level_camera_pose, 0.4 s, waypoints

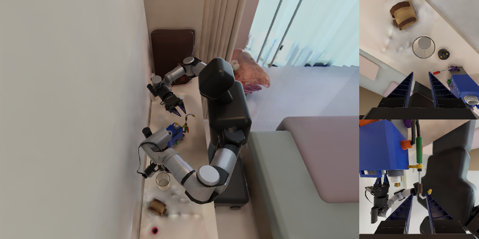R 19 911 737, 57 21 -79, 81 0 58, 36. L -55 949 395, 13 99 -4, -62 11 77, 45. Camera 1118, 0 79 61, 100 0 0
R505728434557521421581500558036 L486737349513599496438511577045

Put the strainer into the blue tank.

L480746322502599489423508563054
